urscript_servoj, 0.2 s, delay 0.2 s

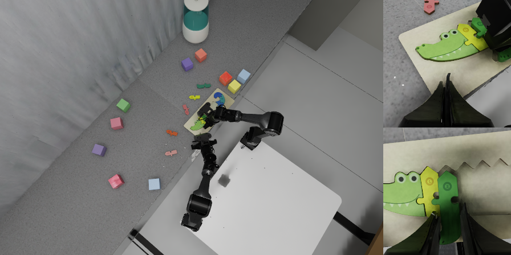R joints 21 78 -50 -7 53 35, 257 -217 26, 28 -2 -96, -11 -99 -1, 23. L joints -69 104 -60 77 26 -99, 237 -109 17, 63 -45 -63, -61 -79 -5, 0. Camera 80 183 1365, 17 -22 -96, -79 -61 0
servoj([0.3749, 1.3654, -0.8653, -0.1137, 0.9253, 0.6037]) # right
rq_move(195) # right
servoj([-1.2121, 1.8086, -1.0489, 1.3386, 0.4518, -1.7210]) # left
rq_move(255) # left

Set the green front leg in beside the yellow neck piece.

servoj([0.3846, 1.3709, -0.8665, -0.1620, 0.8895, 0.6128]) # right
rq_move(222) # right
servoj([-1.2131, 1.8126, -1.0534, 1.3130, 0.4604, -1.6985]) # left
